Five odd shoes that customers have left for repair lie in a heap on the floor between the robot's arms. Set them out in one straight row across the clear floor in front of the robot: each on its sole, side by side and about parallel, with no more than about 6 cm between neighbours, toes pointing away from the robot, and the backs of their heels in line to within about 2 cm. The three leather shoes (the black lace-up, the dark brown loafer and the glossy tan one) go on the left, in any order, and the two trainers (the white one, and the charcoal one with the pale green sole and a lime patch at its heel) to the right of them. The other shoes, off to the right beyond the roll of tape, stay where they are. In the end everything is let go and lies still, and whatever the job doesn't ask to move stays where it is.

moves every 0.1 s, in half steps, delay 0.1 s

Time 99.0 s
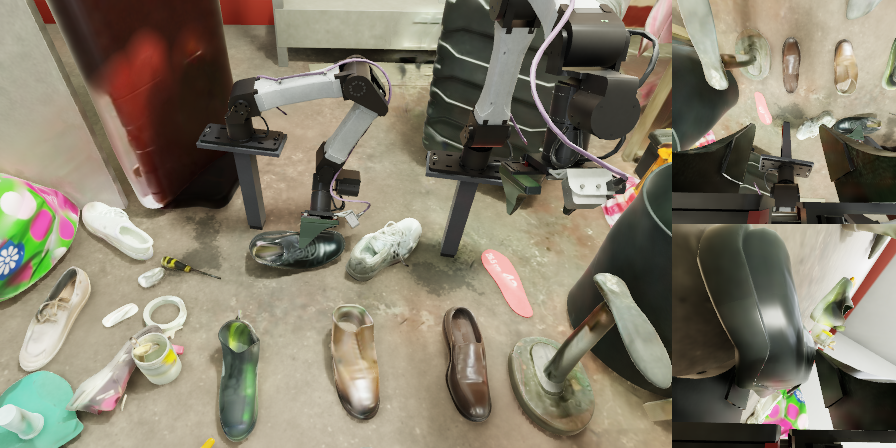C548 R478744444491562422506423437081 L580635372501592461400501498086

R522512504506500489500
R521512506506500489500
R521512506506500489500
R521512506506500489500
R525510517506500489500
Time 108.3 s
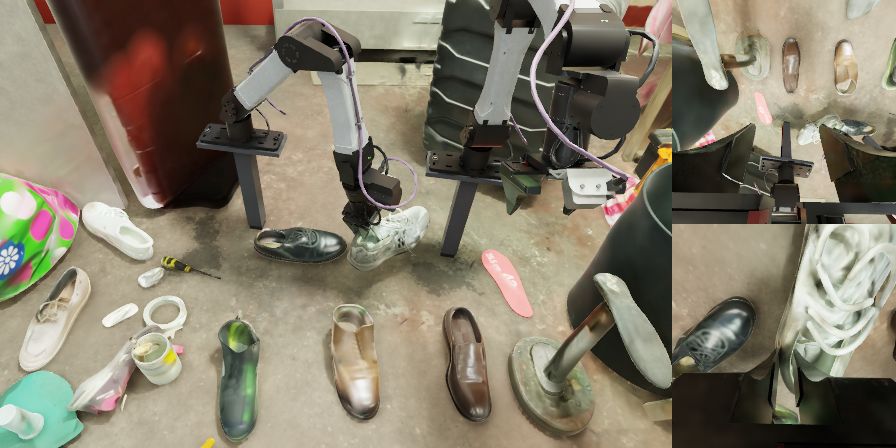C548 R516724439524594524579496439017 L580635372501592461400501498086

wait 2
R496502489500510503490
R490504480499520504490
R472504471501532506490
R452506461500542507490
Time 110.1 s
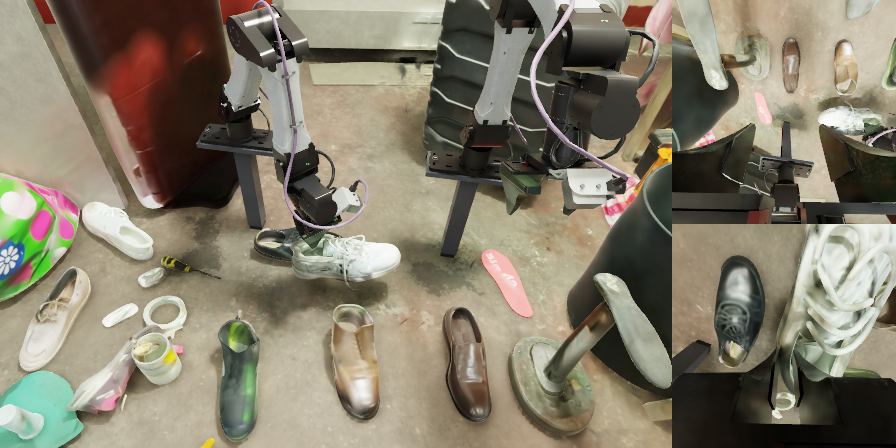C548 R487717426533594508525500403017 L580635372501592461400501498086

R515476388484560495490
R510478394487562498490
R501486406492564501490
R499492412493564502490
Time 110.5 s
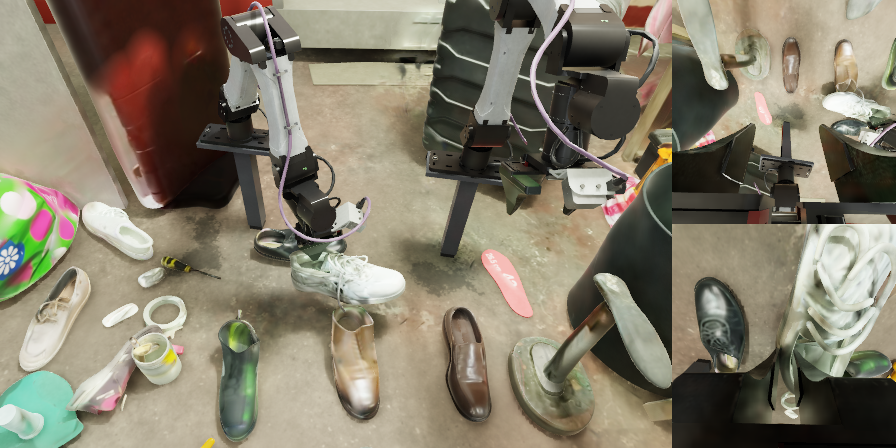C548 R490713413537593496499496400017 L580635372501592461400501498086

R492500421498566503490
R485510431501566506490
R479520439504566505490
R476526442505566506490
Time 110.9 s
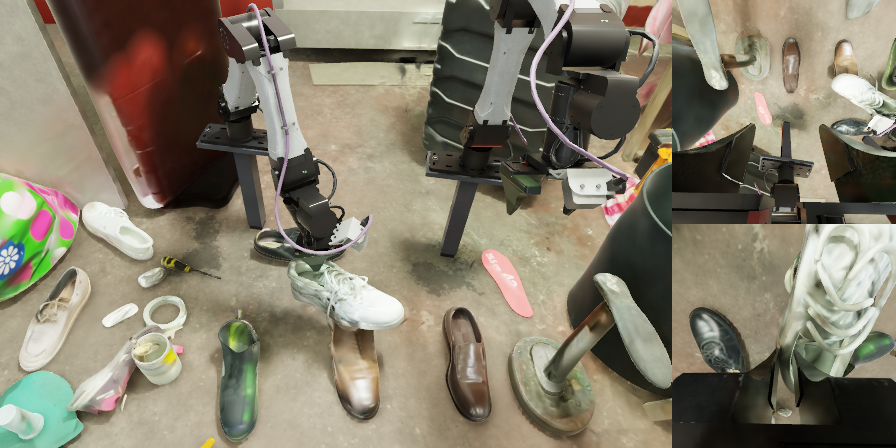C548 R491710402537592485472496404017 L580635372501592461400501498086

R478528443504566508490
R480528440502566507490
R482530438501566506490
R479532439501568506490
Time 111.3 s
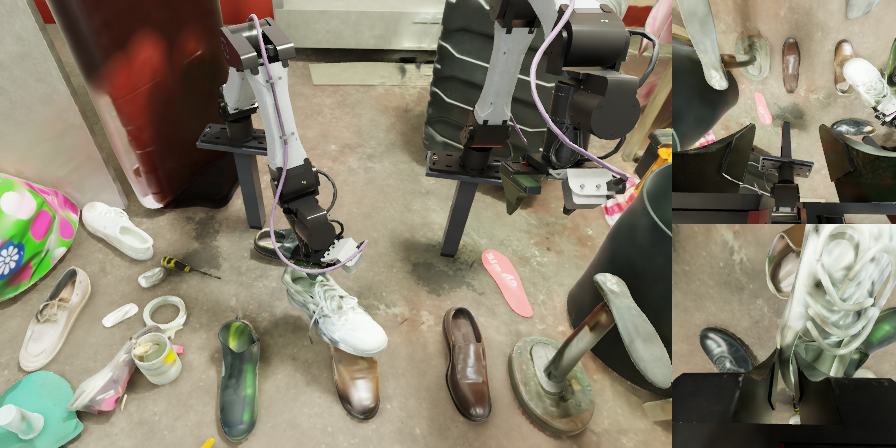C548 R490711397533593482450500413017 L580635372501592461400501498086

R476538439500568507490
R476540439500568507490
R475548441500568507490
R473552439500568507490
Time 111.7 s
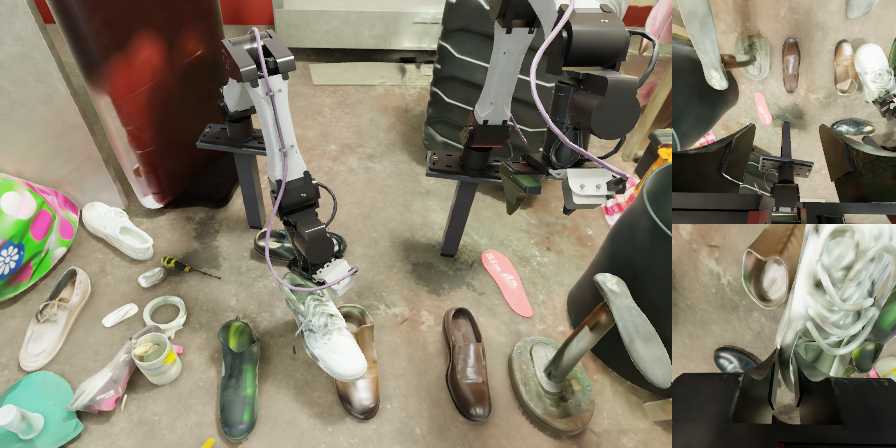C548 R490715390528593477426505433017 L580635372501592461400501498086

R472566441498570506490
R472576441497568508490
R474564452494554508490
R478562456491540508490
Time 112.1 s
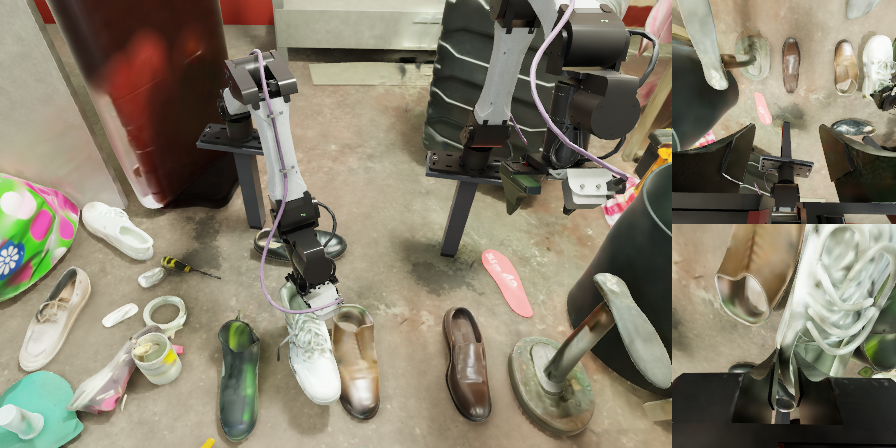C548 R488722386521595476411508455017 L580635372501592461400501498086

R483554457487528508490
R488556450482522507490
R486554452481518508490
R484548455481516508490
